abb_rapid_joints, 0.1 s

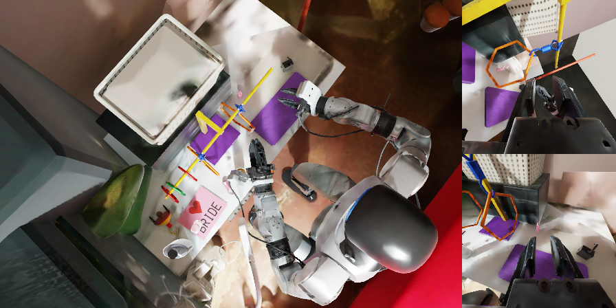R joints 1 -42 7 -16 42 20 1, 323 -194 132, 88 25 -39, 27 -96 -2, 20. L joints -7 17 -31 -7 -80 5 -10, 297 -33 167, 74 -66 11, -31 -19 93, 24. Camera 246 141 1170, 8 -11 -99, -78 -63 0
T_ROB_R: MoveAbsJ [0.7,-41.7,7.3,-15.6,41.7,20.1,0.6], vmax, fine, tool0;
T_ROB_R: g_MoveTo 20.2;
T_ROB_L: MoveAbsJ [-7.3,16.7,-30.6,-7.2,-80.2,4.7,-10.1], vmax, fine, tool0;
T_ROB_L: g_MoveTo 24.1;

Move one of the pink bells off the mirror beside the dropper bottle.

T_ROB_R: MoveAbsJ [-10.8,-35.3,12.1,-9.6,42.7,30.7,-9.5], vmax, fine, tool0;
T_ROB_R: g_MoveTo 19.6;
T_ROB_L: MoveAbsJ [-4.9,21.3,-30.6,-12.7,-75.3,3.9,-7.2], vmax, fine, tool0;
T_ROB_L: g_MoveTo 23.8;
